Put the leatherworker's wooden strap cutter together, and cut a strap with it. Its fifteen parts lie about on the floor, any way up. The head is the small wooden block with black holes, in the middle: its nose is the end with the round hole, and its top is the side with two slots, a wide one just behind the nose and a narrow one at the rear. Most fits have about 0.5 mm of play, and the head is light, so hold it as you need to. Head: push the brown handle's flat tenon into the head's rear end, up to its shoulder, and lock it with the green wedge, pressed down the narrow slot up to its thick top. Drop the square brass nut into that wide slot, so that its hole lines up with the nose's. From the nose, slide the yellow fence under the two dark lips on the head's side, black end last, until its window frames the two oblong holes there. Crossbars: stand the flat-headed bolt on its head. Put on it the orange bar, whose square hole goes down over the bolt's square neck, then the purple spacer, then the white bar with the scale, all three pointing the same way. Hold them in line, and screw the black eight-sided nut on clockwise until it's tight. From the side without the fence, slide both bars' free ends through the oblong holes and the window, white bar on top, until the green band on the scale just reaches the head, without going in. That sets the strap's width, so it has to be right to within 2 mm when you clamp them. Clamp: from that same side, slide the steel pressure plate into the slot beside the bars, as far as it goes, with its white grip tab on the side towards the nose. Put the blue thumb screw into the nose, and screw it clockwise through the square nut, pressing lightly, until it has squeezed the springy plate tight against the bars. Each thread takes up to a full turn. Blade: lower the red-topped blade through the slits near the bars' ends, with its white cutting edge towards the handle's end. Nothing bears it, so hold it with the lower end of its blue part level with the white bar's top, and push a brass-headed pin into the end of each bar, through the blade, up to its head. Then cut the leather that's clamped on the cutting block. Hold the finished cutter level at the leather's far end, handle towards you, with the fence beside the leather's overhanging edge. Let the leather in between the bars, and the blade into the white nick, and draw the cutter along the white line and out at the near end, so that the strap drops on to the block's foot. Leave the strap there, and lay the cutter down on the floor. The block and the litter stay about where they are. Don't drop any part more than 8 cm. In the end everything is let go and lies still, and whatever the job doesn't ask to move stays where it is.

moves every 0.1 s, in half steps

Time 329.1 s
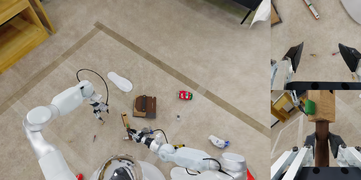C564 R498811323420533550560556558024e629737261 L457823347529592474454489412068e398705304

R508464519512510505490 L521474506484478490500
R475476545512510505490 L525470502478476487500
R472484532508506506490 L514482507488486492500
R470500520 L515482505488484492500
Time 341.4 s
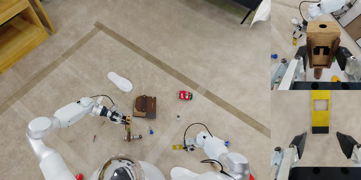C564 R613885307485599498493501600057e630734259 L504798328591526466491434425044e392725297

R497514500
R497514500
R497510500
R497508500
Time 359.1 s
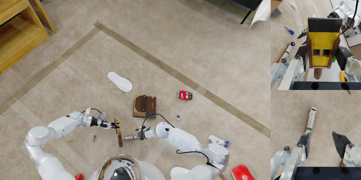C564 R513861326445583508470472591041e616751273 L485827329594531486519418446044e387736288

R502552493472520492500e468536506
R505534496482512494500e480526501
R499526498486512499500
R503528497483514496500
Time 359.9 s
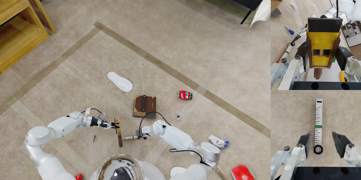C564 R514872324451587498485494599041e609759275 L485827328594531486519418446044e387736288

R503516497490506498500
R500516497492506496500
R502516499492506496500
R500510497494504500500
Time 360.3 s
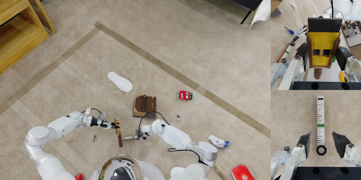C564 R514875323452588494489501599041e606761276 L485827328594531486519418446044e387736288

R503506500
hold
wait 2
R497526503
R493550504502498499500
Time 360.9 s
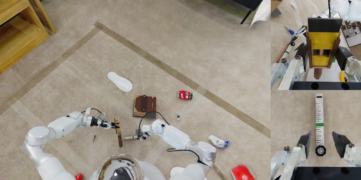C564 R513878324452587494490501599041e605762276 L485827328594531486519418446044e387736288

R492556499
R492546496
R496532498
R497522497
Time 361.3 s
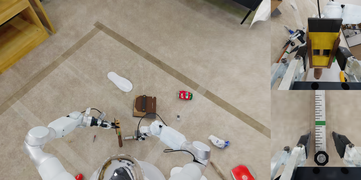C564 R512886324452588494489501599041e600766277 L485827328594531486519418446044e387736288

R499512498502500499460
R499506498500500500460
R500502497500500500471
R500500497500500500483
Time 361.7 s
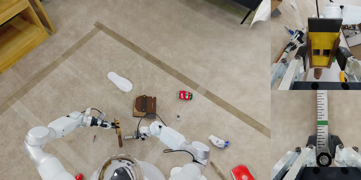C564 R512887324452588494490501599018e599766277 L485827328594531486519418446044e387736288

R500502497500500500483
R502502499500500500483
R502474499
R503448500
R502416512508498504490
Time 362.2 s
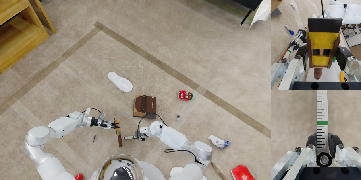C564 R512881323453588495490500599018e603763276 L485827328594531486519418446044e387736288

R501398523518496506490
R507392530526496509490
R510388536533494511490e563458457
R514390535536494511490e561458451
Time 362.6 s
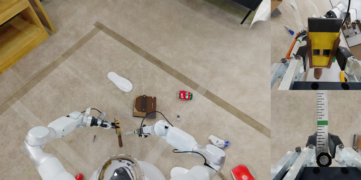C564 R514863329449585508487483598018e613756272 L485827328594531486519418446044e387736288

R510390533536494514490
R512392532534494513490
R516392534536496511490
R505400530533494511490
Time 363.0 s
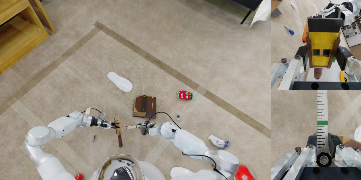C564 R516842337441576527486457589018e624747263 L485827328594531486519418446044e387736288

R497408524529494509490
R486442512518498506490
R482476500505500503490
R482494494
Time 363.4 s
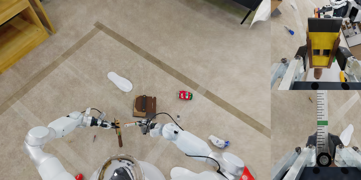C564 R514830340437569535487446583018e627743261 L485827328594531486519418446044e387736288

R482494497
R480492496501498502490
R479492497
R482492497
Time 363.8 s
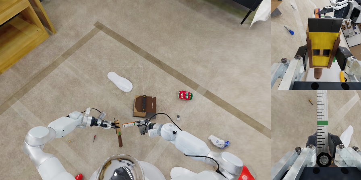C564 R511830340437569535487446583018e626744261 L485827328594531486519418446044e387736288

R486494499
R492496499e496508495
R496496501
R498496501
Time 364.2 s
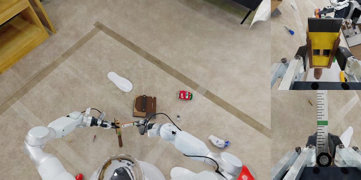C564 R510829340436569535486445583018e625745261 L485827328594531486519418446044e387736288

R498496501
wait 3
R494498500
R490500501
R487502500502500499490
R487502500
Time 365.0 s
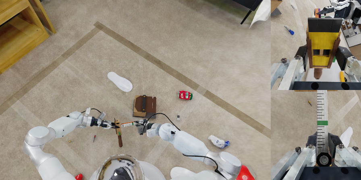C564 R509829340437569535486445582018e625746261 L485827328594531486519418446044e387736288

R490500498
R494500500
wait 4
R500502503
R498504504
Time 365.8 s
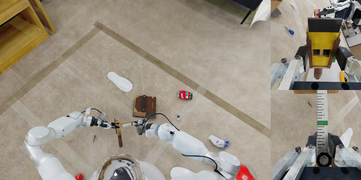C564 R507829340437569535486445582018e624747262 L485827328594531486519418446044e387736288

hold
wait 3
R499500498
R497498497
R497498497
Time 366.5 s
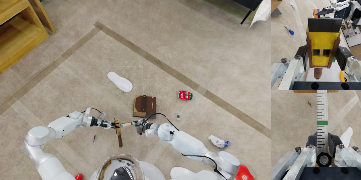C564 R507830340437569536486445582018e624747262 L485827328594531486519418446044e387736288

R495498497
R496500498
R495498497
R495498497
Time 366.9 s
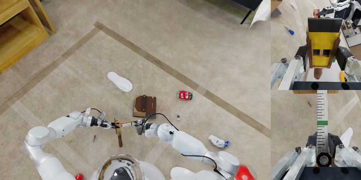C564 R507830340437569536486445582018e624747262 L485827329594531486519418446044e387736288

R495498497
R490498495
R485498495
R486498496
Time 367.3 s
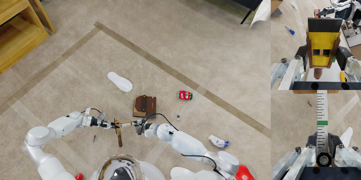C564 R507830340438569536486445582018e623747263 L484827329594531487519418446044e387736288

R488496495
R490496495 L504496499
R490496495 L504496499
R490496495 L504498499
R490496495 L504498499
R490496495 L504498499
R490496495 L504498499
R490496495 L504498499
R490496495 L504498499
R490496495 L503498500
R490496495 L503498500
R490496495 L504498499
R496498495 L504498499
R503498497 L504498499
R509498498
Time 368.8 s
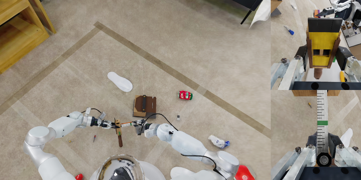C564 R506829339436569535486445582018e623747263 L485827328594530486518418446044e387736288

R515500503
R514502504 L494502502
R511502504 L494504502
R510502502 L494504502
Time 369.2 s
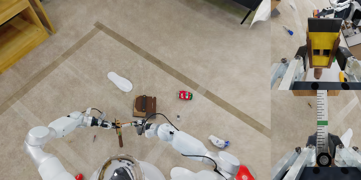C564 R507829339436568535486445582018e624747262 L485827328594530486518418446044e387736288

R510502502 L494504502
R507502502 L494502502
R507502502
R504502502
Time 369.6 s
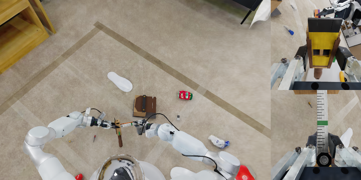C564 R507829339437569535486445582018e624747262 L485827328594530486519418446044e387736288

R504502502
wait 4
R497500500
hold
R494498500
R493498498
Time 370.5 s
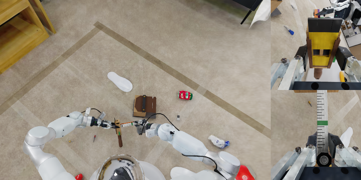C564 R508830340437569536486445582018e624747262 L485827329594530486519418446044e387736288

R493498498
R493498498
R490498498
R490498498
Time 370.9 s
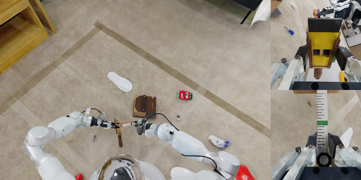C564 R507829340437569536486445582018e624747262 L485827329594530486519418446044e387736288

R493498498
hold
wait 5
R497500497
R495500497
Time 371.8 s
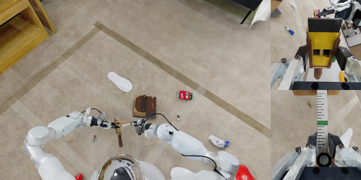C564 R506829339437569536486445582018e623747263 L485827329594531486519418446044e387736288

R489500496
R486500496
R483498496
R482498494
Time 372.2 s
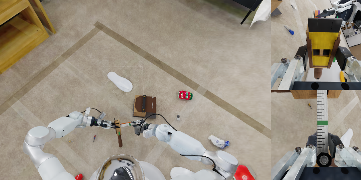C564 R504829339437569536486445582018e623748263 L485827328594531486519418446044e387736288

R486498496
R493498498
R496498498
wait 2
R490498498501500502490
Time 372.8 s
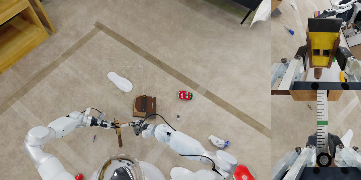C564 R502829339437569536486445582018e622749264 L484827329594531486519418446044e387736288

R482498497504500502490
R479498497
R478496493 L505498496
R477494491 L507498496
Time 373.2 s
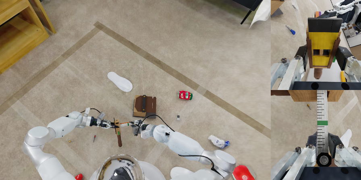C564 R501829339438569537487443581018e621750264 L484827329594531487520418446044e387736288

R474494491 L507496496
R470494489 L507496496
R468494490 L506498498
R468494490 L503498497
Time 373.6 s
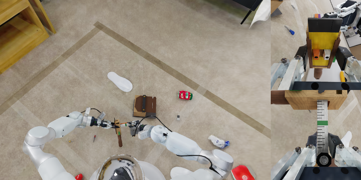C564 R496829338437568537487443581018e619752265 L484827329594531486519418446044e387736288

R469496492
R474496494
R483496496
R486496496
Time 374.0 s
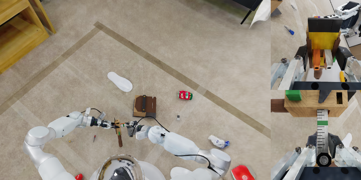C564 R493829337437568537487443581018e617754267 L485827329594531486519418446044e387736288

R483496496
R479496494
R479496494
R485496497
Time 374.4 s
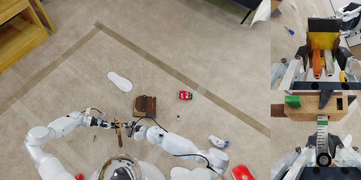C564 R490828336437568537487443581018e616755267 L485827329594531486519418446044e387736288

R490498498
R494498500
R496498498
R496498498
R496498498
R496498498
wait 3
R494498500
R492498499
R490498498
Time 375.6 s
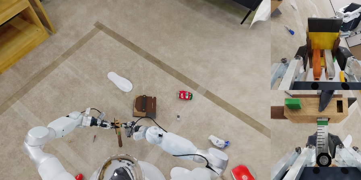C564 R489828336437568537487443581018e616756268 L484827329594531486519418446044e387736288

R490498498
R493498498
R496498498
hold
